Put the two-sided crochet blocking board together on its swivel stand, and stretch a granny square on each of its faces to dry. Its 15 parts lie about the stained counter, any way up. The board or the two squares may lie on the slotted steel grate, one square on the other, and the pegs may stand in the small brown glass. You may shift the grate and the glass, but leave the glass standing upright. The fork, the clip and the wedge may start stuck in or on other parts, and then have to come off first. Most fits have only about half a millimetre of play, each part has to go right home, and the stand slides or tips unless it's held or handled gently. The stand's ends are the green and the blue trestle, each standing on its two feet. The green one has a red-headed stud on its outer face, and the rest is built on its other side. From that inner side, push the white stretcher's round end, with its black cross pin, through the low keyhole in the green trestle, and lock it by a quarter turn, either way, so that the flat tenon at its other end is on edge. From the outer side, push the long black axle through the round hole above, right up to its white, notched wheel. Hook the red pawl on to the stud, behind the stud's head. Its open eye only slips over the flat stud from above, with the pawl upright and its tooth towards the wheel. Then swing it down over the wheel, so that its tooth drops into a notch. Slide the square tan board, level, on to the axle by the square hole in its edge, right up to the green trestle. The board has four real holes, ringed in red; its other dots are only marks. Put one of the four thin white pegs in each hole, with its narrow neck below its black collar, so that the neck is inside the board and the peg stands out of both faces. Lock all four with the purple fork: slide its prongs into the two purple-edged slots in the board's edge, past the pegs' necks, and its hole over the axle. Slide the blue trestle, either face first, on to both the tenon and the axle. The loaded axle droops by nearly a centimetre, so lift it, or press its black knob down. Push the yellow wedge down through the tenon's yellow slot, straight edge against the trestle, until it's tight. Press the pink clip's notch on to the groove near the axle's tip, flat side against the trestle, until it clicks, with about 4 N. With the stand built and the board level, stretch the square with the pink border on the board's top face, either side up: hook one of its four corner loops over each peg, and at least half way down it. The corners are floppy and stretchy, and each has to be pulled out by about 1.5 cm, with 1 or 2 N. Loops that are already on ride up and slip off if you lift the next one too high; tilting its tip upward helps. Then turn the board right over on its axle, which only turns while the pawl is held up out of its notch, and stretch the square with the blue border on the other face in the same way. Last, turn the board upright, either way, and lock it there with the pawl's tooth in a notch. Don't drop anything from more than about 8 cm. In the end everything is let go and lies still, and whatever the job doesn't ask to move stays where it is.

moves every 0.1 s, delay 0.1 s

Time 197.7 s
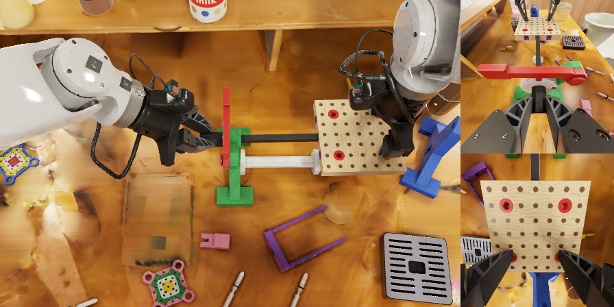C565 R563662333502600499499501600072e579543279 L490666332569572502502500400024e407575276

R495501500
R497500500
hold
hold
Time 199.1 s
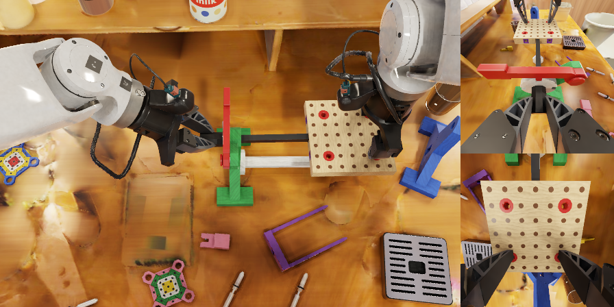C565 R559662333502600499499501600072e577543280 L490666332569572501502500400024e407575276

R497501500
R497501500
R496501500
R494500500
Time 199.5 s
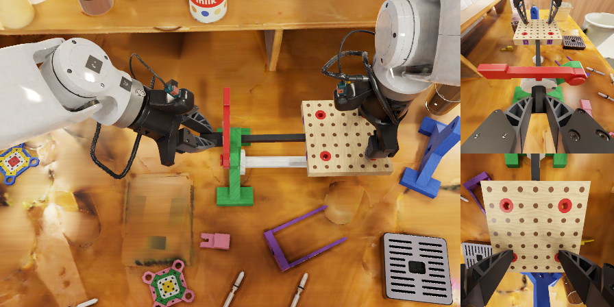C565 R558662333502600499499501600072e576543280 L490666332569572501502500400024e407575276

R495500500
R497500500
R497501500
R495501500
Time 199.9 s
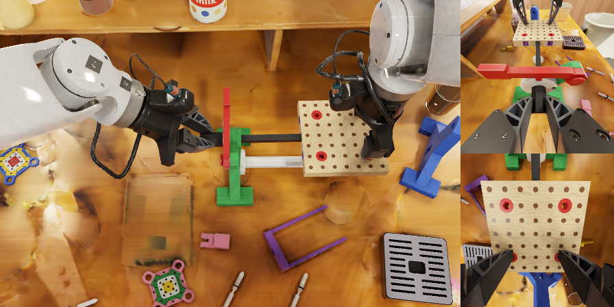C565 R556662333502600499499501600072e575543281 L490666332569572501502500400024e407575276

R495500500
R495500500
R497500500
R496501500
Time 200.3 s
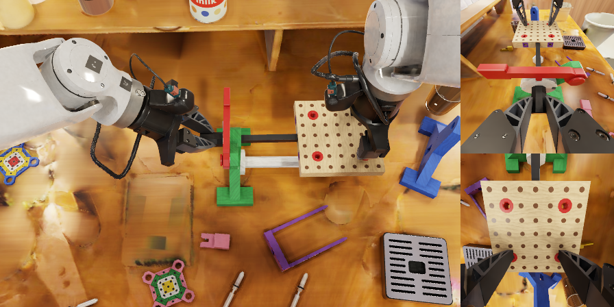C565 R555662333502600499499501600072e575543281 L490666332569572501502500400024e407575276

R495501500
R495500500
R495500500
R497500500
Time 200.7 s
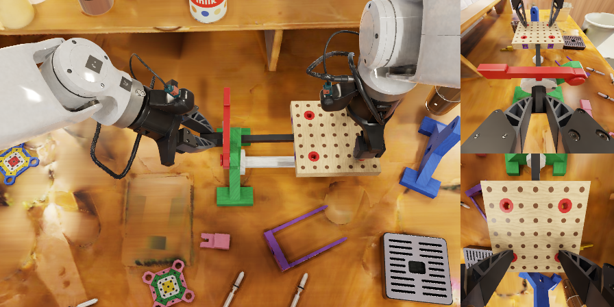C565 R553663333502600499499501600072e574544281 L490666332569572501502500400024e407575276

R496501500
R496501500
R495500500
R495500500
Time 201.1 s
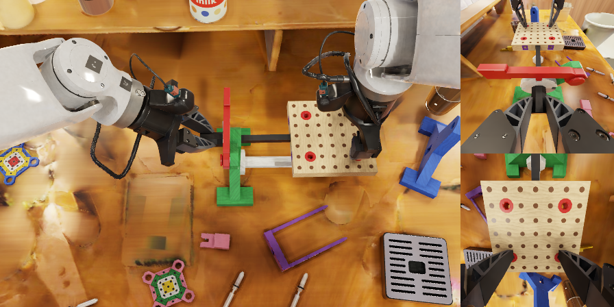C565 R551663333502600499499501600072e573544281 L490666332569572501502500400024e407575276

R496500500
R496501500
R496501500
R495500500
